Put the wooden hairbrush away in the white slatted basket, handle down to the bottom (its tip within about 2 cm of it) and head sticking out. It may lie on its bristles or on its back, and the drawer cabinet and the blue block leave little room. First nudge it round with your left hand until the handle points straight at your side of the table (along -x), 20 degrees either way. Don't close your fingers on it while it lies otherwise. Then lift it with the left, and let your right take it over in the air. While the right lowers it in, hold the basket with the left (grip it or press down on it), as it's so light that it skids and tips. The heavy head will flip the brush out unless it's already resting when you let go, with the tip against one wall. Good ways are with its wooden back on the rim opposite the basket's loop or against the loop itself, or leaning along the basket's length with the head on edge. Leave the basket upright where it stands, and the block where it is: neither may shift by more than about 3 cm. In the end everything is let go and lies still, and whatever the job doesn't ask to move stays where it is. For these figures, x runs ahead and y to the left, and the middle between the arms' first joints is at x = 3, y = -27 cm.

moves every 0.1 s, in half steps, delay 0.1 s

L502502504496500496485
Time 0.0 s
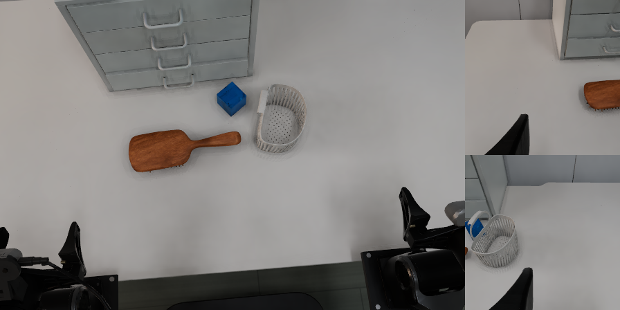C572 R576660285485549586599504515100 L428664269495548587600497507100

L501504508491498491485
L505510516482496482492
L508512525474494476500
L511514529467492471500
L515514534465490469500
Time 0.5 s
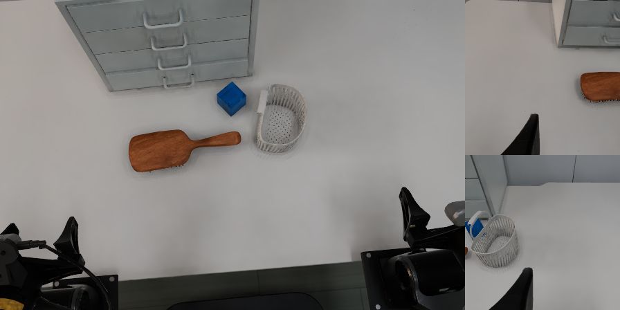C572 R576660285485549586599504515100 L428666272497558581599490511086

L519516538463488466500
L523518538463486468500
L526518543463482470500
L528518545462478474500
L527518553462472480500
